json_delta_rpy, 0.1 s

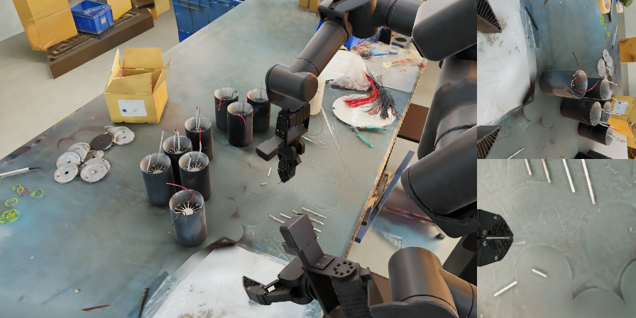R 378 -91 43, 0 -1 -100, 96 -29 0, 2. L 260 316 210, 76 -26 -60, -31 -95 3, 108. Camera 91 702 881, 37 -64 -68, -87 -50 0

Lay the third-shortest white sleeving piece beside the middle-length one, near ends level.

{"right": {"position": {"x": -10.7, "y": 1.6, "z": 2.7}, "rotation": {"roll": -0.1, "pitch": 0.3, "yaw": -5.1}, "grip": 0.00}}
